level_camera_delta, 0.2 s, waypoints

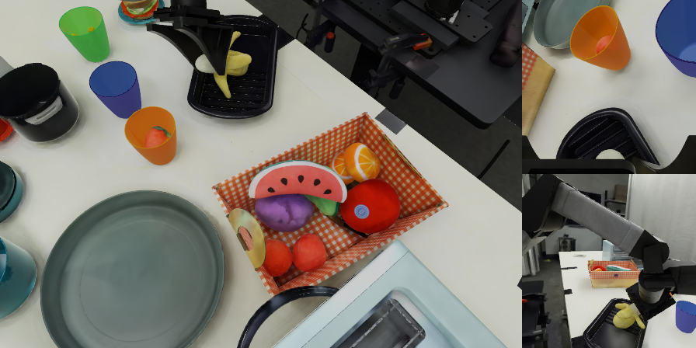R -82 495 464, -2 70 -72, -70 50 51, 54. Camera 556, 1 89 46, 100 -1 0

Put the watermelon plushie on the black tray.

R525429495512524509507
